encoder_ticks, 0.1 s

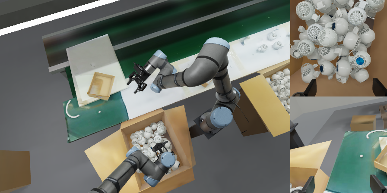R joints -66 -124 -116 0 149 -42, 494 -142 228, -13 89 -45, 97 2 -23, 88. L joints -166 -115 -117 -39 90 -71, -3 -65 103, 0 0 -100, -9 -100 0, 87. Camera 81 22 1379, 26 -18 -95, -57 -82 0
1301,634,726,2048,3746,1569,88,159,743,721,1607,3070,1239,87

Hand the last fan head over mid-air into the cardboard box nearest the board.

done
